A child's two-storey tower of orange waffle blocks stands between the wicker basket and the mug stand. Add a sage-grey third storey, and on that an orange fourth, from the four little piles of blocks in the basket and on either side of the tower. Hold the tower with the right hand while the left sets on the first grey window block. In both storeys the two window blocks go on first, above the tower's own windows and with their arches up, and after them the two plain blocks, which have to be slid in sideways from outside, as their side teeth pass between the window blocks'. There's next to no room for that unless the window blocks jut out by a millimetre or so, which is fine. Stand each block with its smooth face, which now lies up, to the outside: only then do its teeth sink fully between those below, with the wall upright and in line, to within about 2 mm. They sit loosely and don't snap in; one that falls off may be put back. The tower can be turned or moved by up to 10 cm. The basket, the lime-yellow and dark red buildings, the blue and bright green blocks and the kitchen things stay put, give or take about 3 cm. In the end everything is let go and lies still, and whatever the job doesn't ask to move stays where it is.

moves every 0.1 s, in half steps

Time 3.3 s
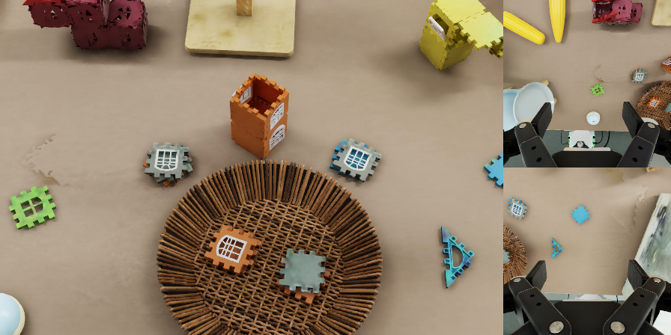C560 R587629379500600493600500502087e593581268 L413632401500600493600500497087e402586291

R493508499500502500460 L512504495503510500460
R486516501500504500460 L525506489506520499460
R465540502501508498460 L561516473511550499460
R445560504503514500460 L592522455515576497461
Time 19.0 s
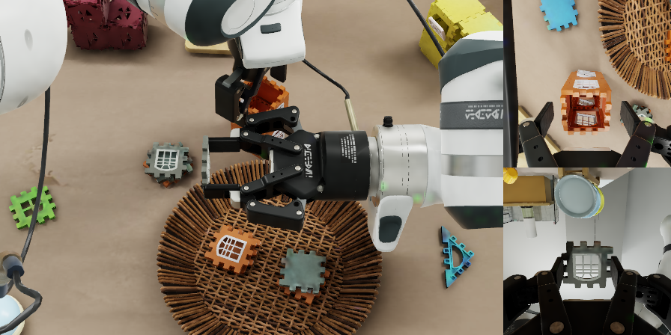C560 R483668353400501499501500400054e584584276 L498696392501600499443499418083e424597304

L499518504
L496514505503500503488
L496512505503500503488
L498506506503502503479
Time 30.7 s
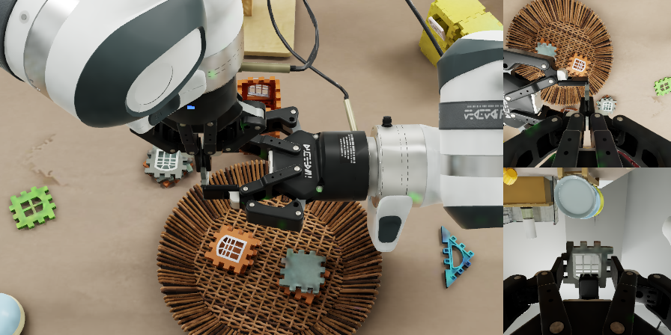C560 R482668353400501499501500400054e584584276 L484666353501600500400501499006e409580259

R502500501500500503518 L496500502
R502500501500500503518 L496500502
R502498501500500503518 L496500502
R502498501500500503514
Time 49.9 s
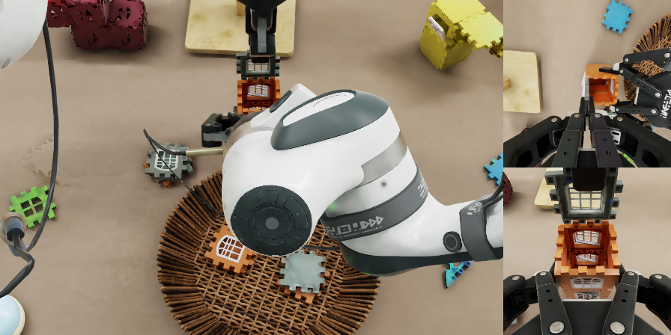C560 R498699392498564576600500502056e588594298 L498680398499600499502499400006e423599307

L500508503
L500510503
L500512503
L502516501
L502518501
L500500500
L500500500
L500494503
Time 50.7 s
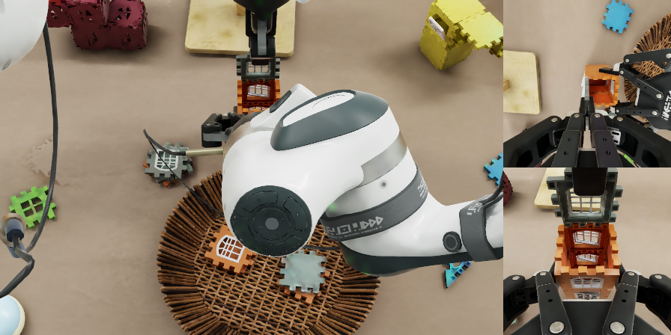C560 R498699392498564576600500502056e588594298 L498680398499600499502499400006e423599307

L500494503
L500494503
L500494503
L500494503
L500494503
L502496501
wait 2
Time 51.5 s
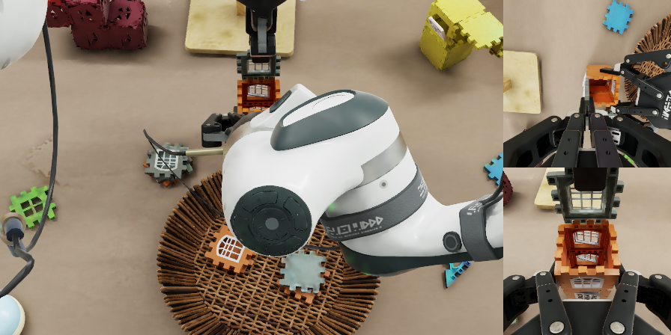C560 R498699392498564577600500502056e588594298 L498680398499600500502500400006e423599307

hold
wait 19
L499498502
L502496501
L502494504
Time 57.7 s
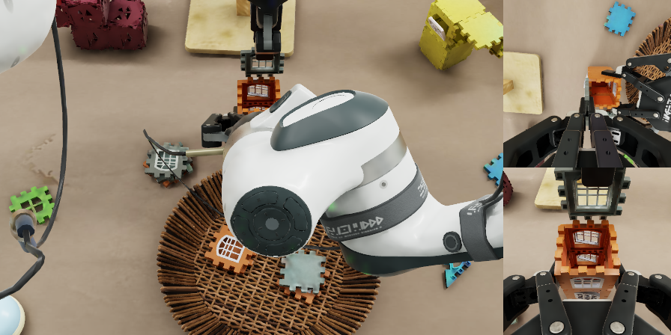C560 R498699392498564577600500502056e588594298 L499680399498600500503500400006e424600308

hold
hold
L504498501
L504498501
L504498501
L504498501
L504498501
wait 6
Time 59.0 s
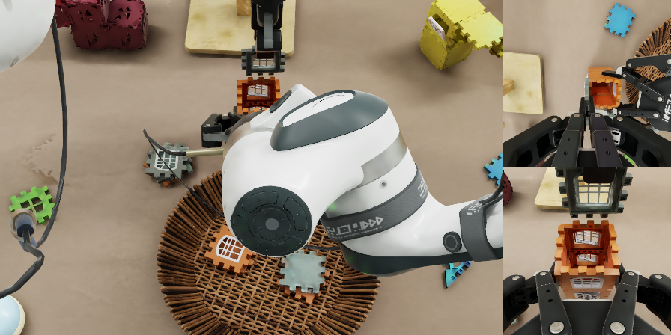C560 R498699392498564577600500502056e588594298 L500679399499600500503500400006e424600308

hold
hold
hold
hold
hold
hold
hold
hold
hold
hold
hold
hold
hold
hold
hold
hold
hold
L497500497
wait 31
L502502501
hold
L502504501
L502504501
L502506501
L502506501
L502506501
L502506501
L502506501
L502506501
L502506501
L502506501
L502506501
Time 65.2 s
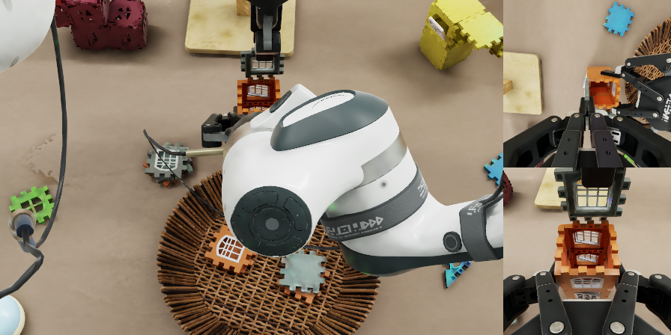C560 R498699392498564577600500502056e588594298 L499680399499600499503499400006e424600308

L502506501
L502506501
L502502501
L502500501
L502496501
L502494501
L500492503
L499490504
L499488507
L498486509
L498486509
L498486509
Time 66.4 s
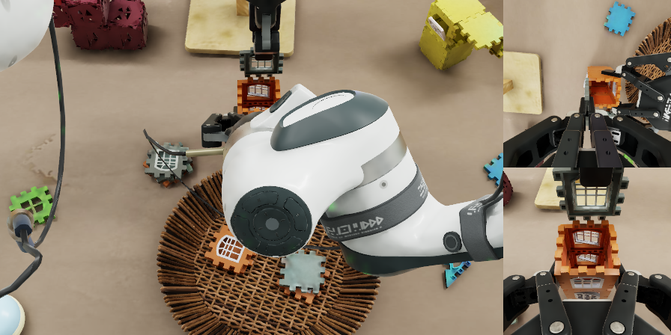C560 R498699392498564577600500502056e588594298 L499680399499600499503499400006e424600308

L499486507
L502486507
L502488504
L502490504
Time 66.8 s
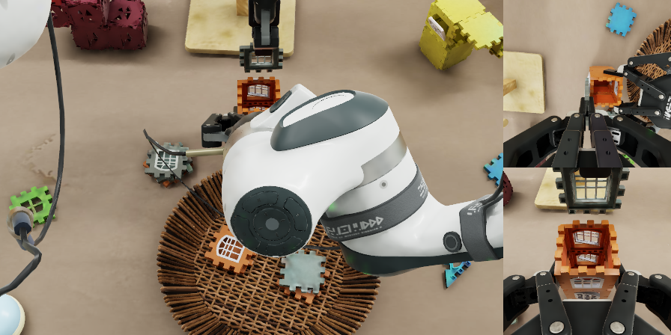C560 R498699392498564577600500502056e588594298 L499678400500600500503500400006e424600308

L500494500
hold
hold
L503504497
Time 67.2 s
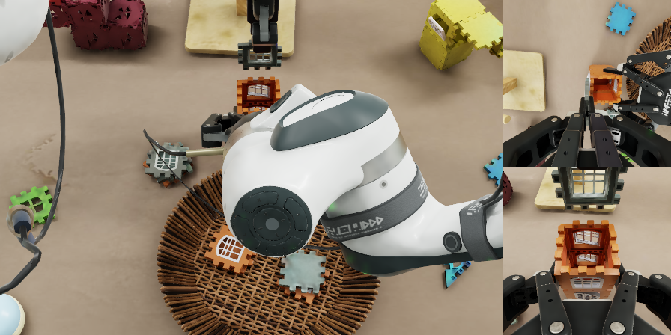C560 R498699392498564577600500502056e588594298 L499677400499600500503500400006e424600308

L504506498
L506504499
L504504501
hold
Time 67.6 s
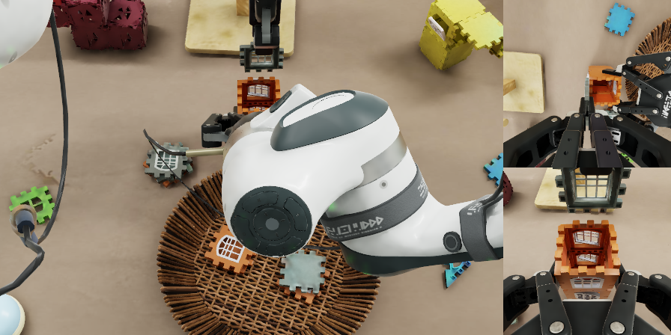C560 R498699392498564577600500502056e588594298 L499678400499600499502499400006e424601308

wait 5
L498502499
hold
L497504497
L498504496
L498506496
L498506496
L497508495
L498508493
L498508493
L498506493
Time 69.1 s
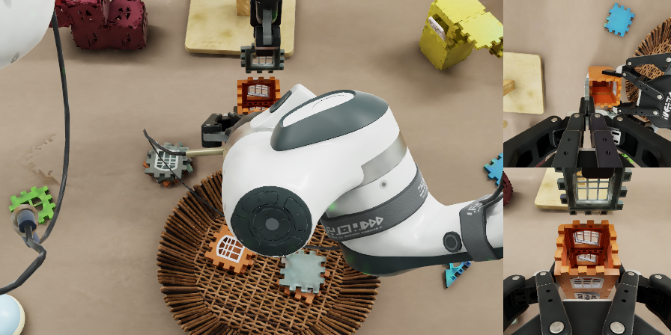C560 R498699392498564577600500502056e588594298 L499678400499600499502499400006e424601309

L497506495
L498504496
L498504496
hold
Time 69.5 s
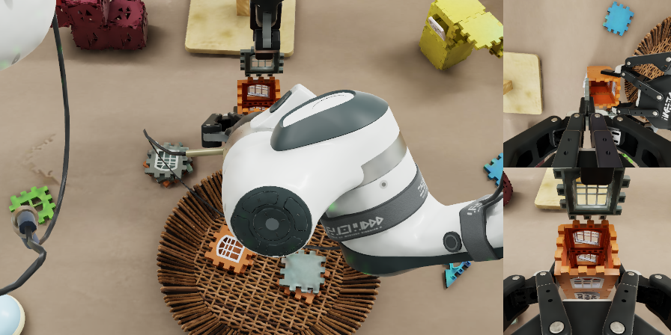C560 R498699392498564577600500502056e588594298 L499679399498600498502498400006e424601309

hold
hold
hold
L497496500
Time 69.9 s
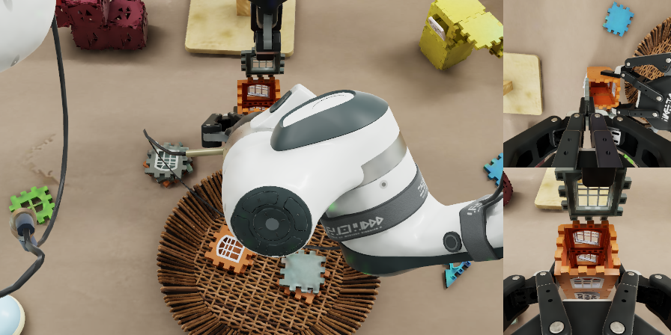C560 R498699392498564577600500502056e588594298 L500679399499600499502499400006e424601308

L497498500
L496498502
hold
hold
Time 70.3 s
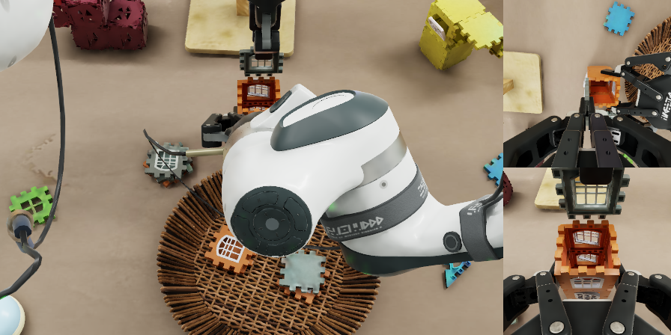C560 R498699392498564577600500502056e588594298 L499679399499600500503500400006e424600308

hold
hold
hold
hold
hold
hold
hold
hold
hold
L503502500
L503504500
L503504500
L503506500
L503506500
L503506500
L503506500
L503504500
L503504500
L503504500
L503504500
L503504500
L503504500
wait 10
L500500500
L502498501
L502496501
L502492501
L500490503
L501488506
L499486507
L499484510
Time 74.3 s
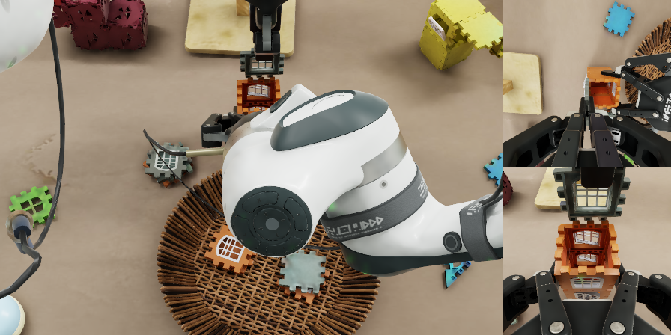C560 R498699392498564577600500502056e588594298 L499680399499600500503500400006e424600308

L499484510
L498484509
L498486506
L498484506
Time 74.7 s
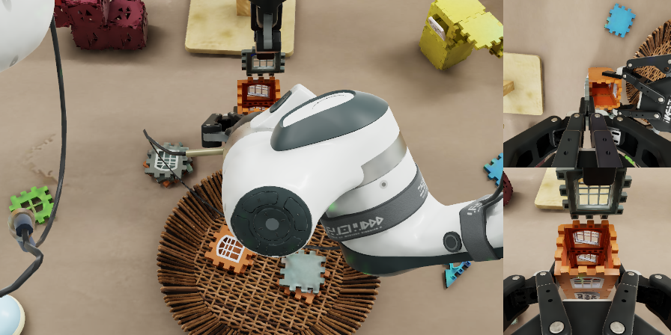C560 R498699392498564577600500502056e588594298 L500679399500600500503500400006e424600308

L496486505
L496486502
L496490499
L497494497
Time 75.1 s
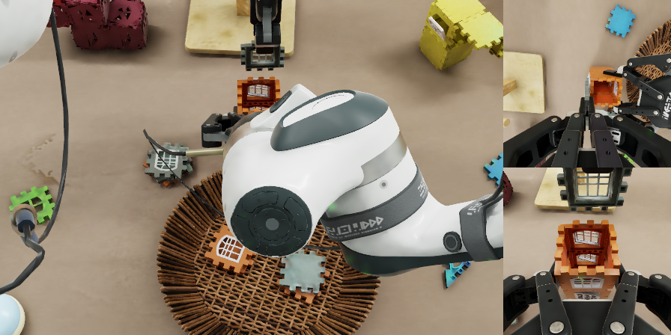C560 R498699392498564577600500502056e588594298 L499678400499600499503499400006e424601308

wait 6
L497502500
hold
L498504499
L498504499
L498506499
L497506497
L497506497
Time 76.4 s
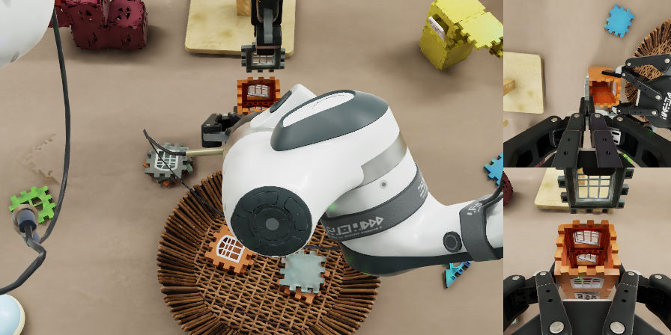C560 R498699392498564577600500502056e588594298 L500678399499600499503499400006e424601309

L498506496
L498508496
L498508496
L497506497
L497506497
L498504499
L498504499
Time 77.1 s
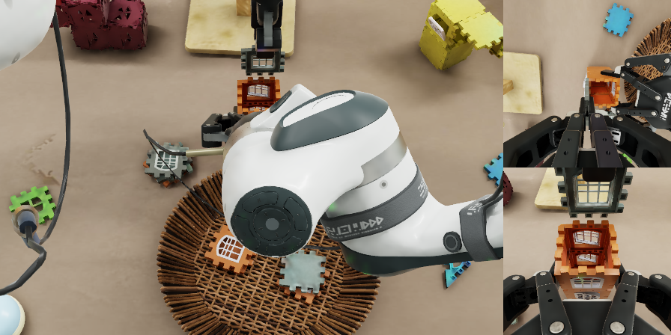C560 R498699392498564577600500502056e588594298 L500679399499600498503498400006e424601309

hold
hold
hold
hold
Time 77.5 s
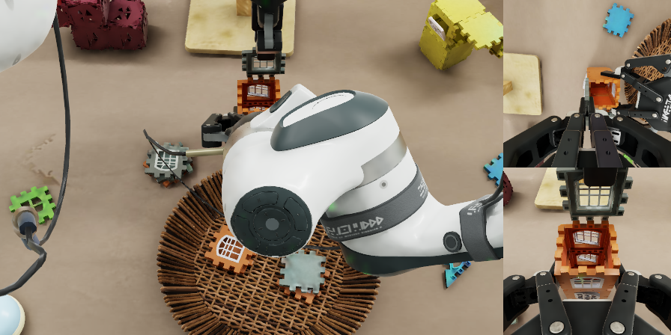C560 R498699392498564577600500502056e588594298 L500679399499600499503499400006e424601308

L497496500
L496496499
L496496499
L494498501
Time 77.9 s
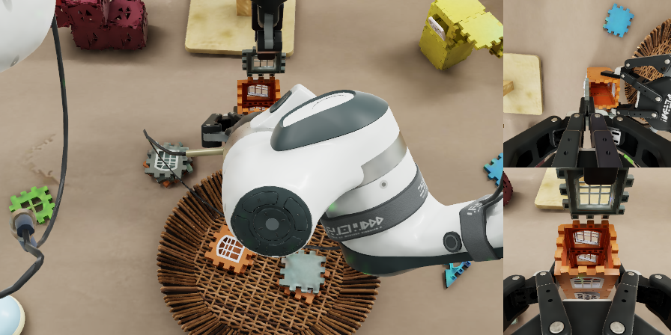C560 R498699392498564577600500502056e588594298 L500679399499600499502499400006e424600308

L496500502
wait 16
L501502498
L501504498
L501504498
L501506498
L501506498
L501506498
L501506498
L501506498
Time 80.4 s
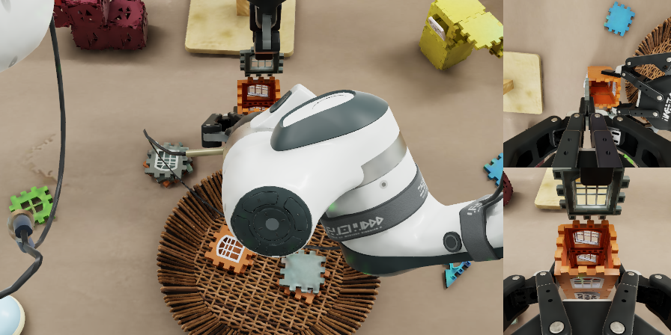C560 R498699392498564577600500502056e588594298 L499679399499600500503500400006e424600308

L501504498
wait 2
L500500500
L500496500
L502494501
L502490501
L500488503
L497486503
L495486506
L495484506
L496484505
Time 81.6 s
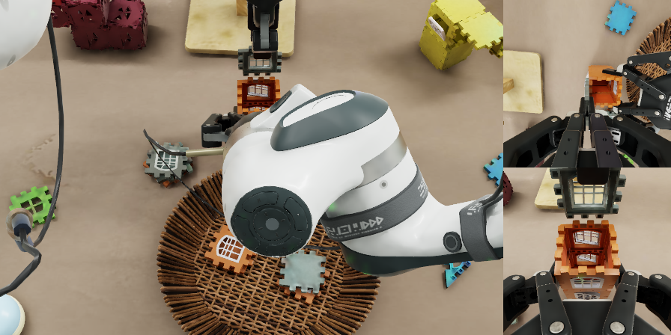C560 R498699392498564577600500502056e588594298 L499679399499600500503500400006e423600308

L497484503
L499486502
L500486500
L498488499
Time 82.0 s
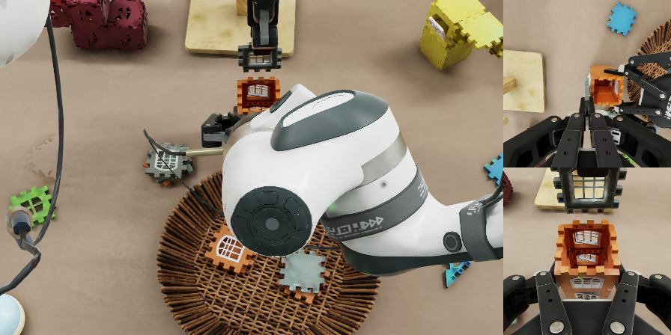C560 R498699392498564577600500502056e588594298 L499678400499600500503500400006e423600308

L497492497
L497496495
L497498495
hold
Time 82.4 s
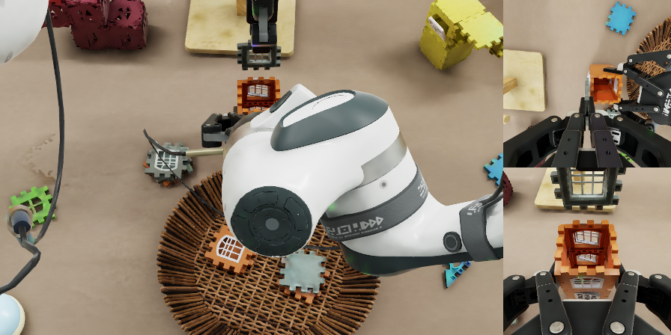C560 R498699392498564577600500502056e588594298 L498677400499600500503500400006e423600308

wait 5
L501502498
L501504498
L503504497
L503506497
L501506496
L501508496
L501508496
L502510494
L501510493
L501510493
L501508496
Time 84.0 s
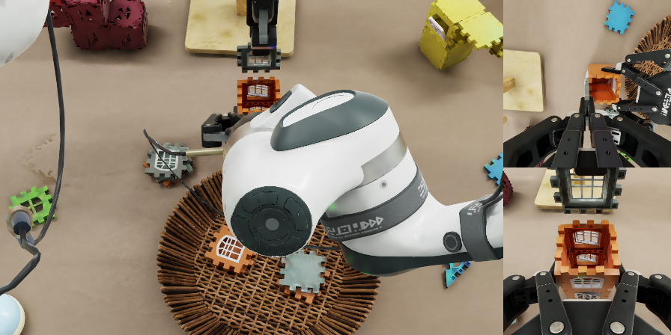C560 R498699392498564577600500502056e588594298 L498678399499600499502499400006e423600308

L501508496
L500506497
L500506497
L501506498
hold
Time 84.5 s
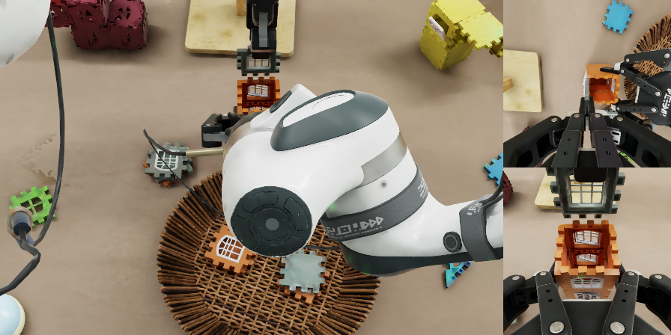C560 R498699392498564577600500502056e588594298 L498679399498600498502498400006e423600308

hold
hold
hold
hold
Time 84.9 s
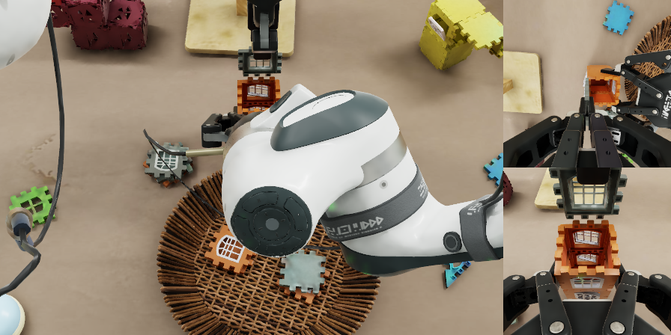C560 R498699392498564577600500502056e588594298 L499679399499600499502499400006e423600308

hold
L497498500
L496498499
hold
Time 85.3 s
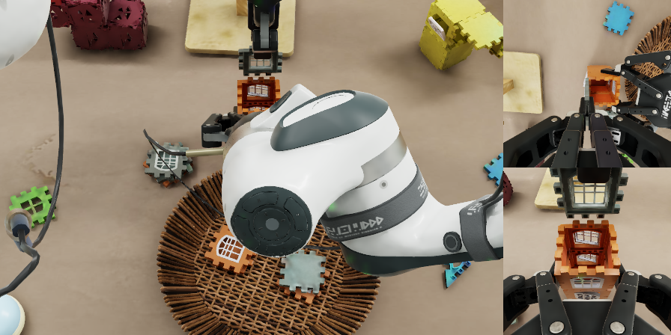C560 R498699392498564577600500502056e588594298 L499679399499600499502499400006e423600308

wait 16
L503502500
hold
L501504498
L501506498
L501506498
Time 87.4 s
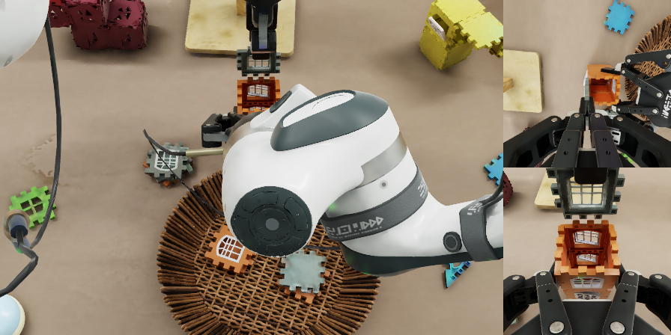C560 R498699392498564577600500502056e588594298 L498679399499600499503499400006e423600307

L501504498
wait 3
L502500501
L502496501
L502494501
L502490501
L500488503
L502488504
L502486507
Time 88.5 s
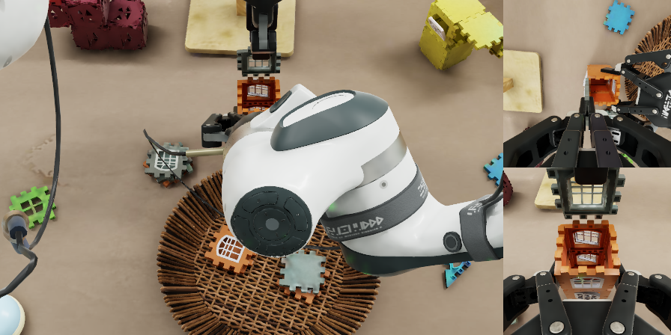C560 R498699392498564577600500502056e588594298 L498679399499600500503500400006e423599307

L502486507
L502488507
L501492506
L500494503
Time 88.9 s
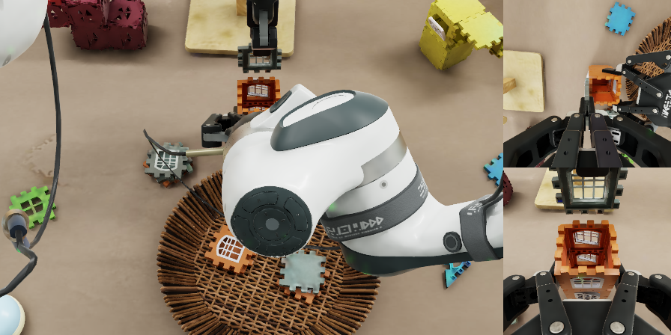C560 R498699392498564577600500502056e588594298 L499678399500600500503500400006e423599307

L500494503
L500494503
L500496503
hold
hold
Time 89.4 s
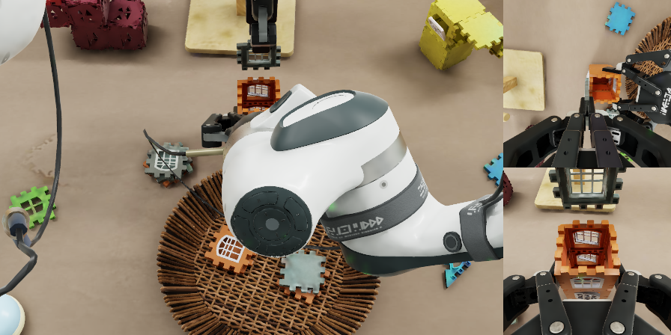C560 R498699392498564577600500502056e588594298 L498677400499600500503500400006e423600307

L502504501
L503504500
hold
hold
